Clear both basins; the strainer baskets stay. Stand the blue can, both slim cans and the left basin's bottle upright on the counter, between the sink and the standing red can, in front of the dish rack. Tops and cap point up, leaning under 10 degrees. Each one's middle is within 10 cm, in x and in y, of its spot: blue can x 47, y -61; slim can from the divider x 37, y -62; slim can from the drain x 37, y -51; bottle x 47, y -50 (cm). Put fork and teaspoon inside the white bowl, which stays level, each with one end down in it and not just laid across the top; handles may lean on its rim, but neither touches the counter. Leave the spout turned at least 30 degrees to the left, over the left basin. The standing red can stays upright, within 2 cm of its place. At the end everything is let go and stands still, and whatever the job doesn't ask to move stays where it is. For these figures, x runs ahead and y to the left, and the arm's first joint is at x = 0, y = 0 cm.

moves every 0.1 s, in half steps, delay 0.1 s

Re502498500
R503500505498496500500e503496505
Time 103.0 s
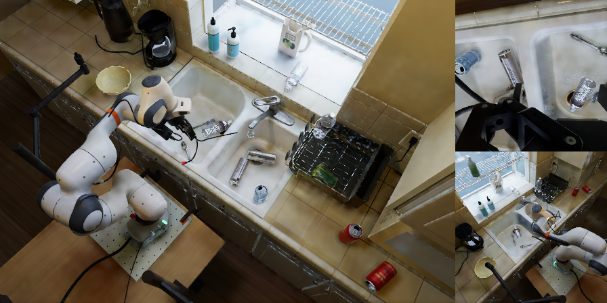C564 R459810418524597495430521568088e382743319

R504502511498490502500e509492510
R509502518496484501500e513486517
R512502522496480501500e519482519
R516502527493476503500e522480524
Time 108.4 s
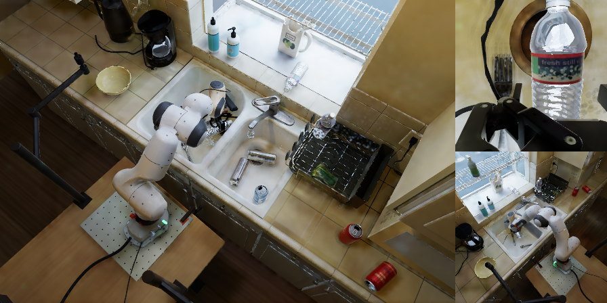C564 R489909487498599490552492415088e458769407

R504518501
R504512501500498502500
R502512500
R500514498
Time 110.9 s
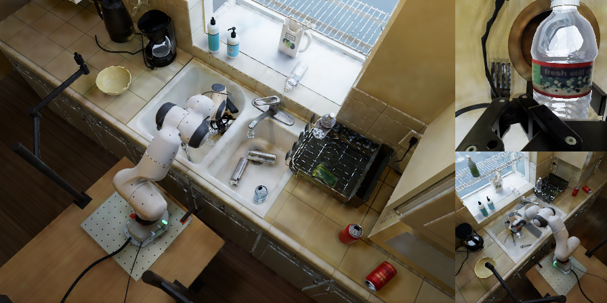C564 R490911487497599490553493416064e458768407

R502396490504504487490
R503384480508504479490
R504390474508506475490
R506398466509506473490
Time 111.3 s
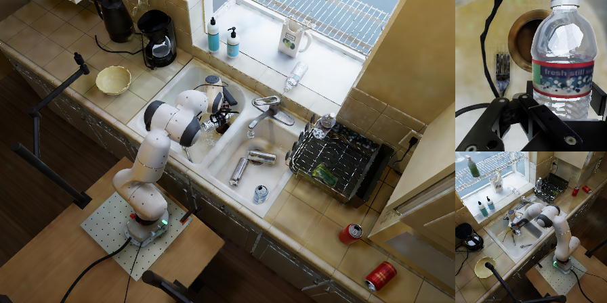C564 R491888485510599495549491413064e450754398

R511398461509506473490
R512396455509506471490
R512400451509506469490
R513402447512508468490
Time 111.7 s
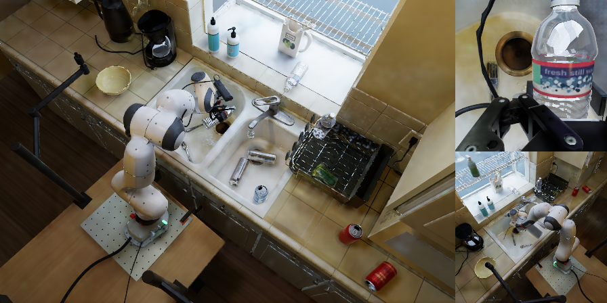C564 R494866477531595500543486411064e437740384

R513404445512508468490
R517406438512506468490
R515408436512506468490
R515410434512508468490
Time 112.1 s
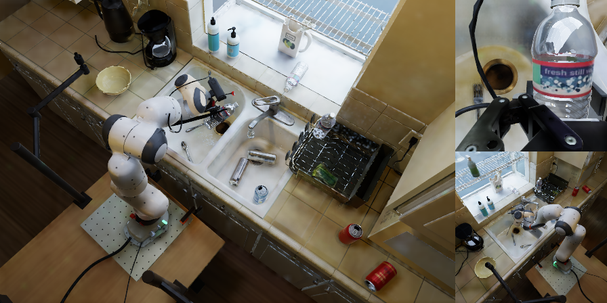C564 R498845465553585506535485408064e425731367

R516412432510508465490
R516412430510508465490
R516414428512508468490
R517416424512506468490
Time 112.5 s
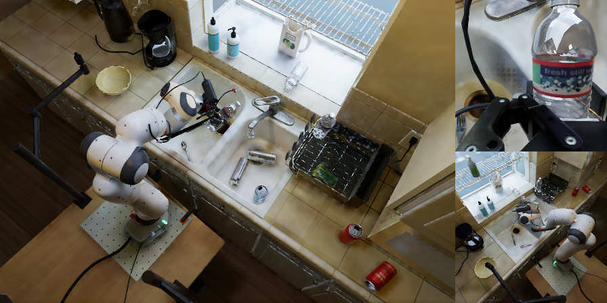C564 R502826451572569508525485404064e412730348

R517418422512506468490
R516420421512506468490
R517420422510508467490
R518422420510508467490
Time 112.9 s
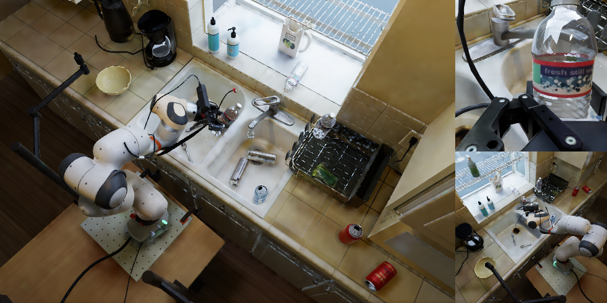C564 R506808434587549509517487402064e398734332

R518426420512506468490
R508458453507502481490
R500492486
R501508508
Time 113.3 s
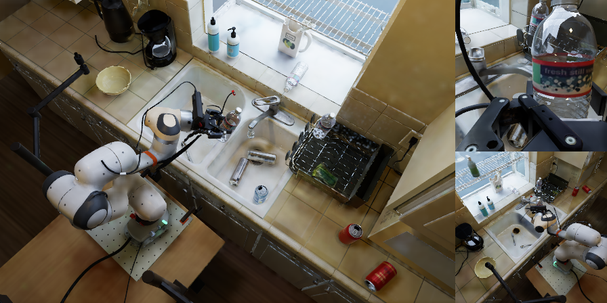C564 R508798424593535509513490401064e387739323

R503500505
hold
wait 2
R511502496500504500490e505496507
R544506479501512496490e517484529
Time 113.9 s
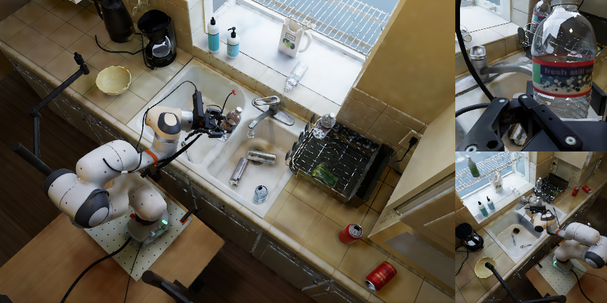C564 R509798424593535508512490401064e390737326

R591512455501522492490e538468559
R634520432500530488490e562458586
R662528410498534486490e586458600
R675534388499534482490e608466602
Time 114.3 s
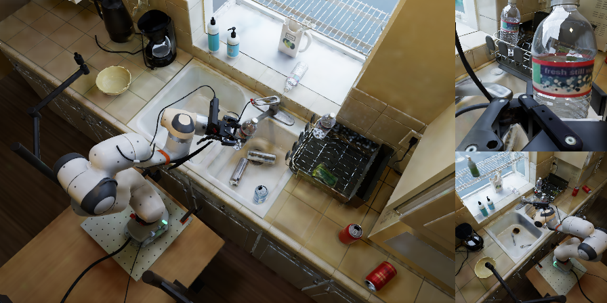C564 R533802409595528487489490401064e401733338

R679542366500532478490e626478593
R670548351500530476490e635494578
R652554348498524477490e637508562
R631556354497516479490e629520542
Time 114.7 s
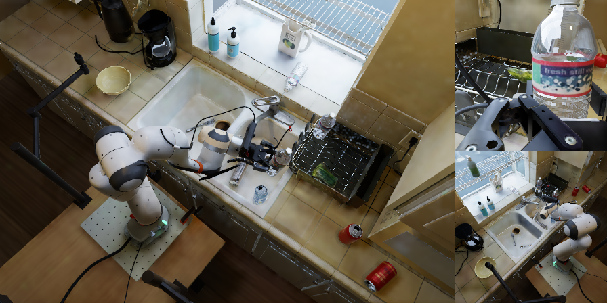C564 R568812377593512464465493407064e425730354

R602552369497510483490e610526523
R570542400498506487490e581524512
R540526446499502492490e548516504
R515508484e518506501
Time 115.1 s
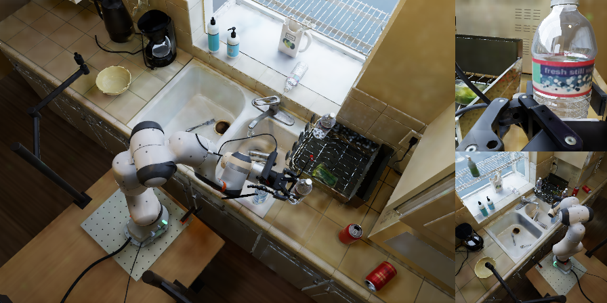C564 R584821354591503459459495409064e442734359

hold
hold
hold
hold
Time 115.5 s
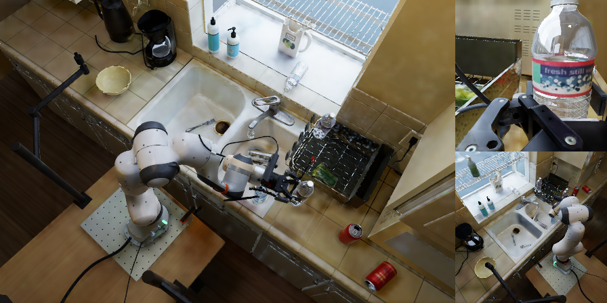C564 R584821355591502459459495409064e444734359

hold
hold
R514512502499502494490
R527526507498504486490
R531542511499504484490
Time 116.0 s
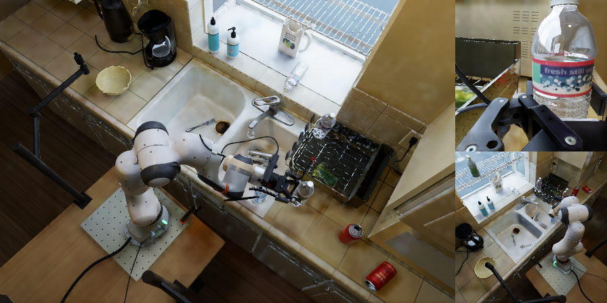C564 R586823355591498458458497409064e448736360

R523542510500504488490
R510524502501502492490
R506516499
R502516500
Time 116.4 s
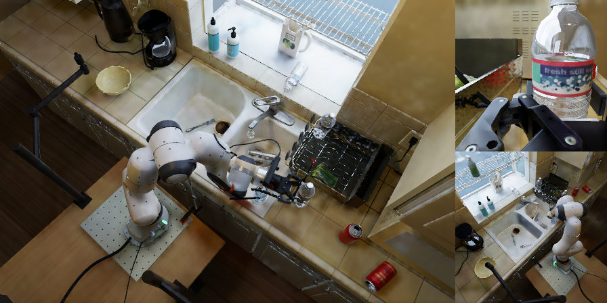C564 R589830356590492456456499410064e457741364

R504514503
R504506503500500498524
R504502503500500498524
R502502500500500500524
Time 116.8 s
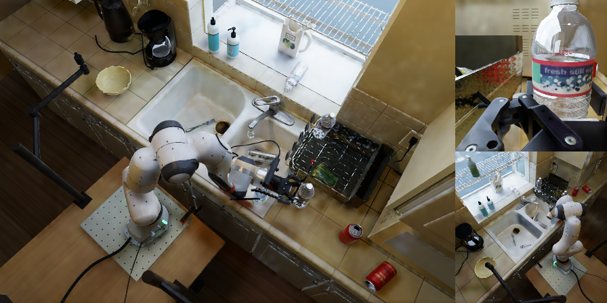C564 R589831356589491456456500410071e458742365

R502502500500500500517
R502502500500500500509
hold
hold
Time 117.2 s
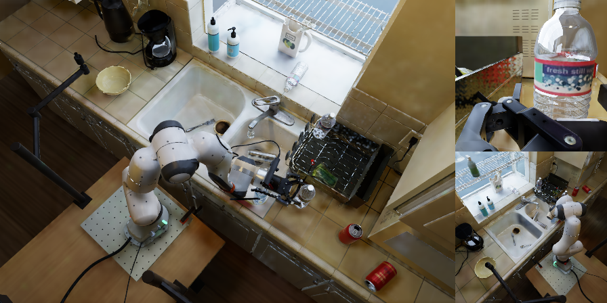C564 R589831356589491456456499410088e458742365

hold
hold
hold
hold
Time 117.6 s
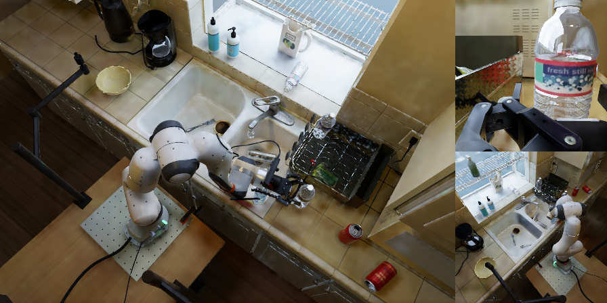C564 R589831356589491456456500410088e457741365

hold
R484488509
R469474517502500500500
R440448532506504501460
R424430540510506502460
R419424549511506504460
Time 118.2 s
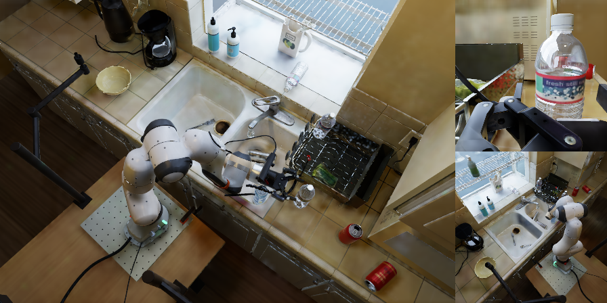C564 R580822362589493454454504411076e447737363

R423426546513506504469
R431426545515508505478
R435422550515508505488
R438420552515508505500
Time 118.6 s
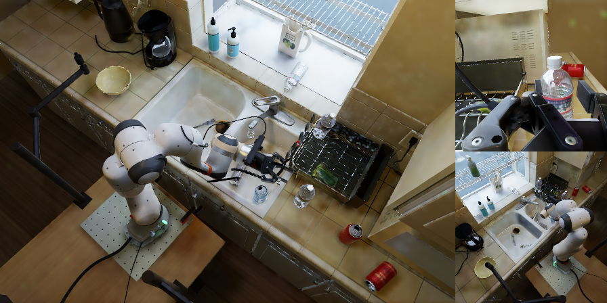C564 R565805373586500450450512414044e428730358

R441422551516508503500
R444422553517510505500
R446420556517510505500
R449416558517510505500
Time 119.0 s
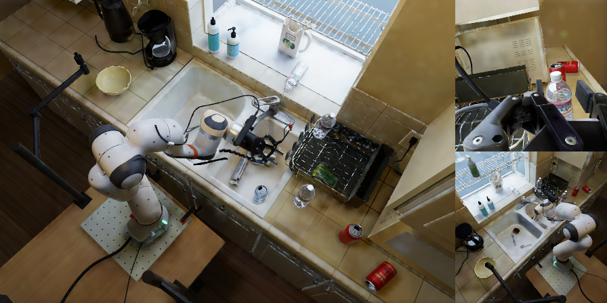C564 R554788384583509445444522420044e415729353

R450418556518510503500
R454418555517510505500
R456416557517510505500
R460414558519510505500
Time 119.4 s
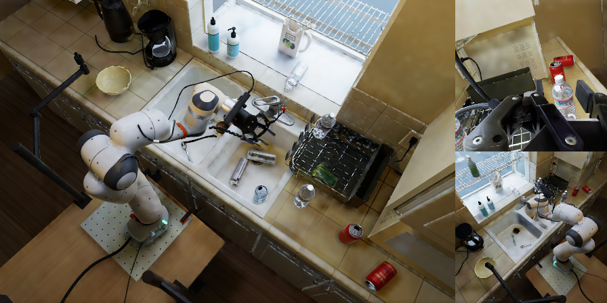C564 R544770396579519441439531427044e410729352

R459414560519510505500
R463414561519510505500
R465414561520512503500
R482452535510508504500
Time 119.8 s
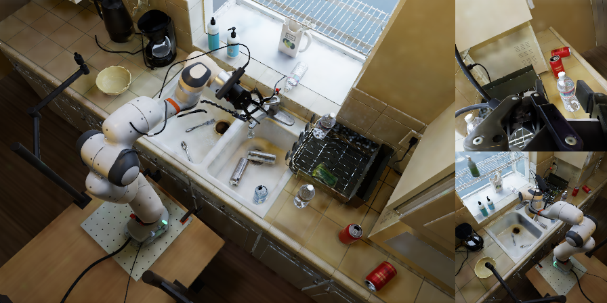C564 R536752409574529440433540437044e411729354

R496488510
R505510493
hold
R498496500
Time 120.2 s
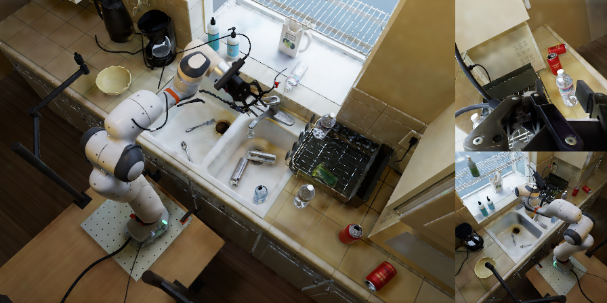C564 R535751410573531438431539438044e413729356

hold
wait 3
R499520516502498500500e503500505
R496580558503494507500e520502526
R483668611506490515500e543506554
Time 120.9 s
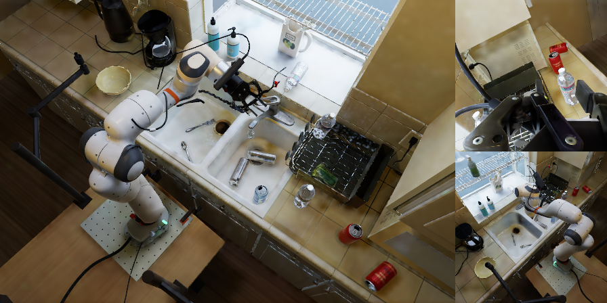C564 R535757415574533441433538437044e416730360

R461748643510488524500e570512579
R424798647517490533500e585524586
R443680582511496520500e550516549
R413688570514500525500e559524549
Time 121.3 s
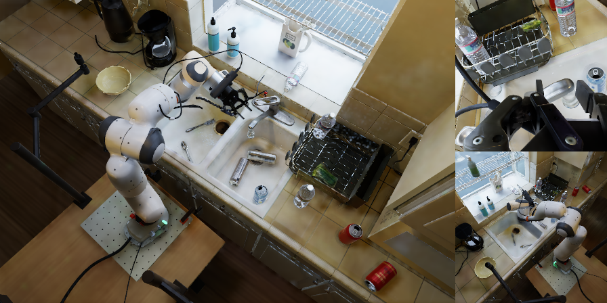C564 R522810442570550449431530434044e429733373

R353742576521504542500e579536550
R360728569518504538500e577536550
R335708551514510535500e587546551
R314656541520516546500e572544529
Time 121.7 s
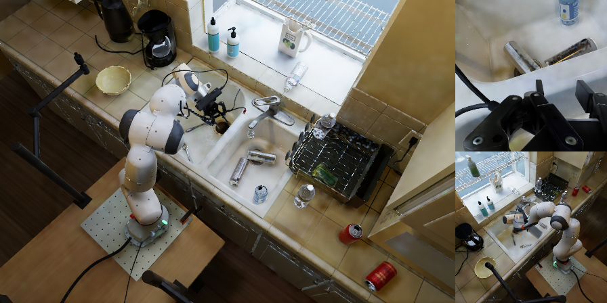C564 R497849454554571455423520440044e443740383

R335624528514512535500e557536524
R354590513509514528500e557540520
R345562518514520537500e555538509
R311566516512520539500e560546514
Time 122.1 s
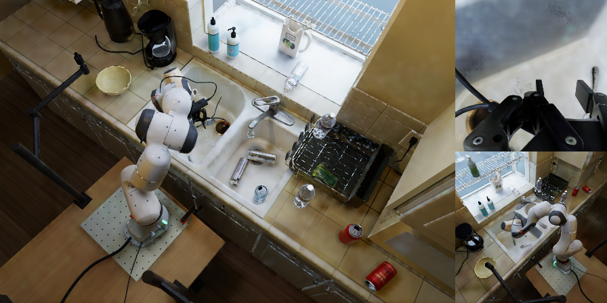C564 R457873459525588459413501451044e453747387

R393530506505512519500e537532510
R471500505503506509500e514508498
R500494500
hold
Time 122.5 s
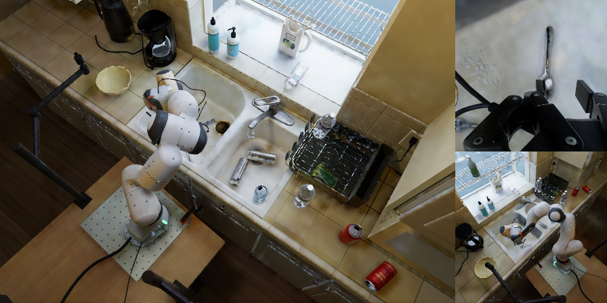C564 R444877460515590460411495455044e459752388

hold
hold
hold
R503518492503502505500
R509536481505504507500
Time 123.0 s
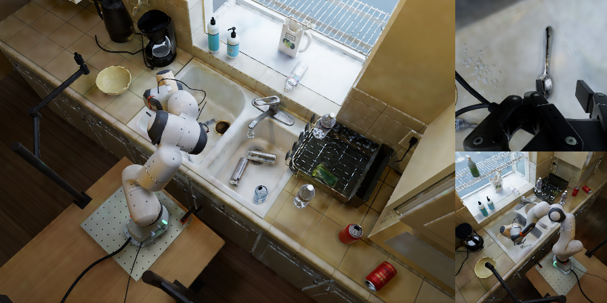C564 R444877460515591460411495455044e460752387

R513552472507506509500
R512552476507504507500
R507548481507504507500
R508546479507504507500
